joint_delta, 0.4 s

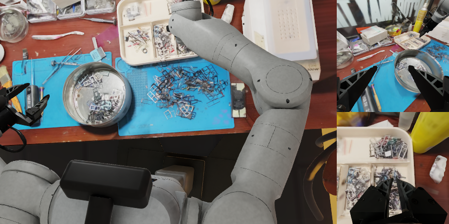R joints -18 -71 -11 -69 126 33 -47, 542 -35 31, 34 7 -94, 19 -98 0, 13. L joints 124 -80 -153 -121 2 30 -83, 252 400 176, 74 -31 -59, -38 -92 1, 82. Camera 135 -145 1019, 11 15 -98, 11 -98 -14

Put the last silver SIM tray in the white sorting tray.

R498499498504499500501513
